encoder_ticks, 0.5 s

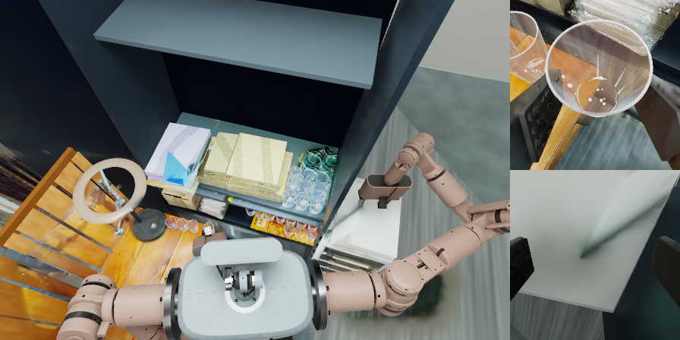R joints -14 25 32 -105 90 110 -138, 346 -493 393, -1 2 -100, 6 100 2, 82. L joints -65 -112 134 -88 73 59 -64, 394 170 76, 70 12 -71, 17 -99 0, 48. Camera -127 -18 1483, 51 -3 -86, -6 -100 0
1888,2329,2417,849,3077,3301,479,82,1313,775,3576,1044,2877,2723,1315,48

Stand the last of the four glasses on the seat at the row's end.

1888,2329,2417,849,3077,3301,479,82,1288,770,3574,1086,2893,2765,1233,43
